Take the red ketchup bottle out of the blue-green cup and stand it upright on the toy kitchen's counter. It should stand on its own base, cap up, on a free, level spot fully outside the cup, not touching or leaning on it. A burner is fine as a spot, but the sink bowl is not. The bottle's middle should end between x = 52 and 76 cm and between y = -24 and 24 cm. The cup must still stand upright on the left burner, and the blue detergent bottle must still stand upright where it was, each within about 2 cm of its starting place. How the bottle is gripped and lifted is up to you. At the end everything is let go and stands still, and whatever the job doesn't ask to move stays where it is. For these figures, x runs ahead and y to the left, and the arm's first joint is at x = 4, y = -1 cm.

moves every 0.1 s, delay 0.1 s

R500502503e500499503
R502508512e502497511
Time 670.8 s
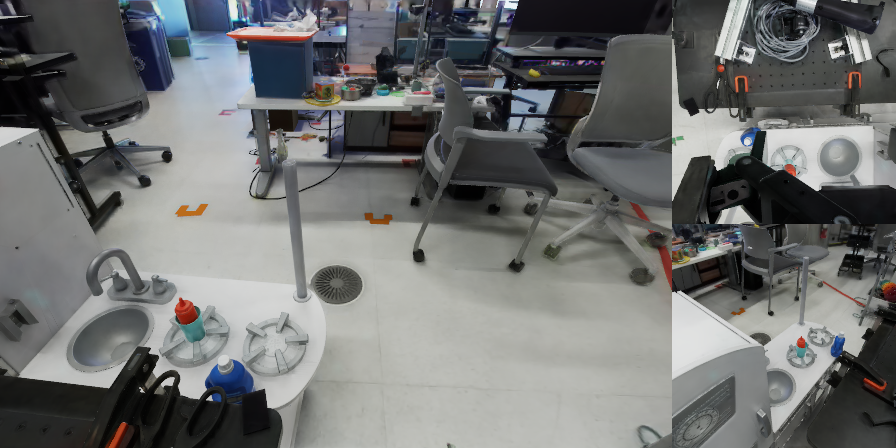C537 R418494296496597475401499511087e406413195

R504517526502500500500e504495524
R507530543503501500500e506493541
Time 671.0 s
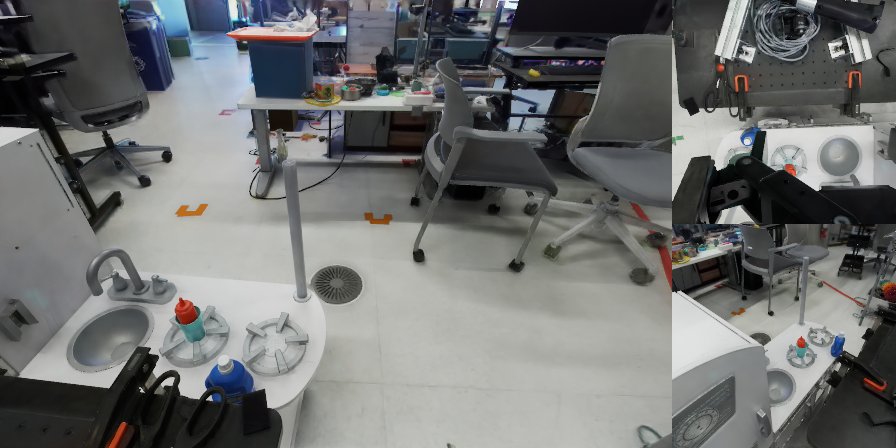C537 R418495298496597476401499511087e406413197

R509544558503501500500e509492558
R511557569503501499500e511493575
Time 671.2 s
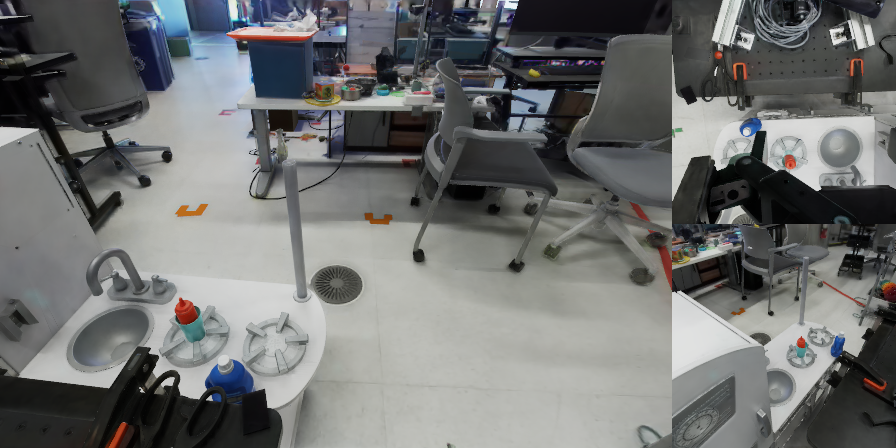C537 R419500305496598480401499511087e407412202

R513570578503501499500e514498590
R515581584503502499500e515505601
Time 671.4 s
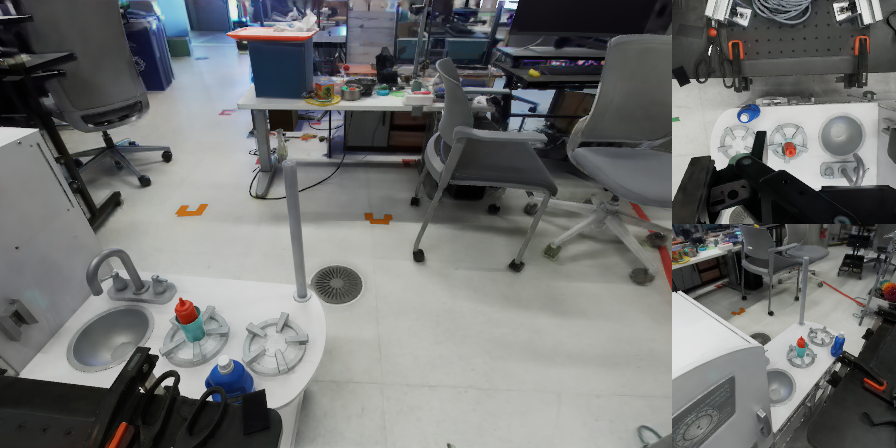C537 R420509314497598482401499511087e408411211

R516593586503502499500e517514609
R517605584503502499500e517525614
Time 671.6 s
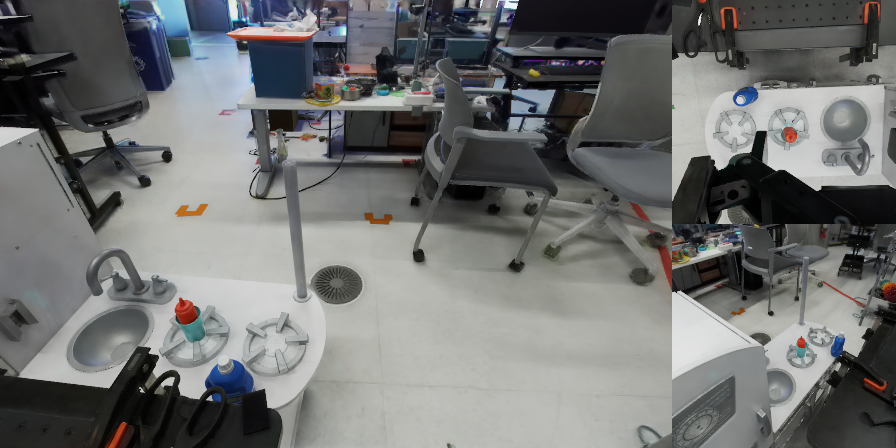C537 R421522326497599485401498512087e410412225

R516615579504502498500e517536614
R513584556502502498500e513531584
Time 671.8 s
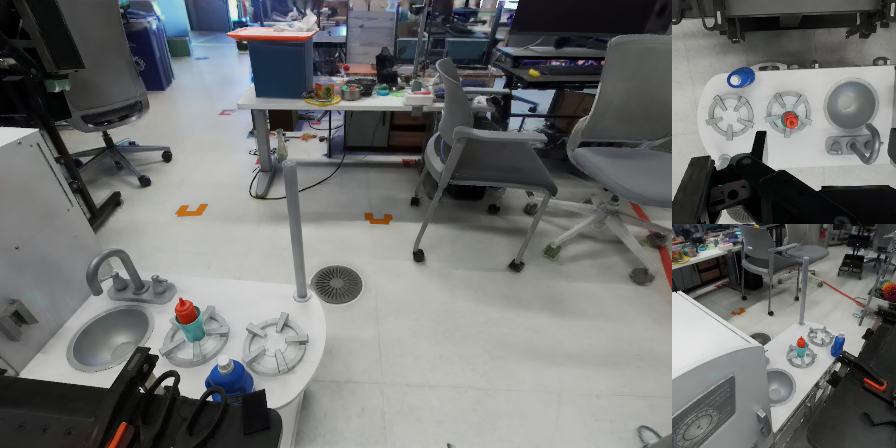C537 R423538336497599488401498512087e412415239

R512588550503502498500e512539580
R512593547504502498500e511547576
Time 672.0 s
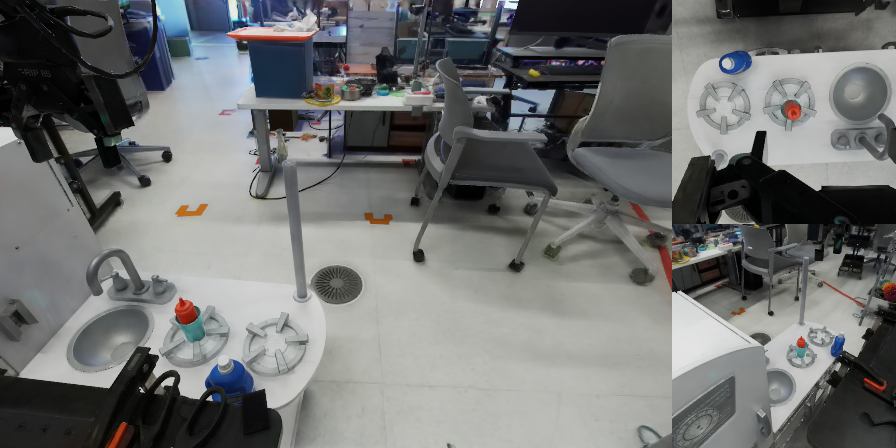C537 R424552342497599488401498513087e414420252

R512606544506502497500e512557578
R511618536505502497500e512567579
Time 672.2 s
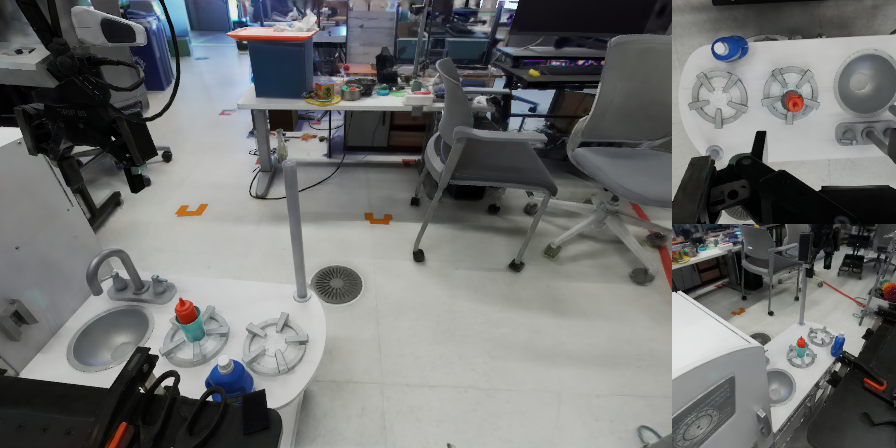C537 R425566348497600492401498513087e415426262

R509620527505502497500e511572573
R508613519505502498500e509573564
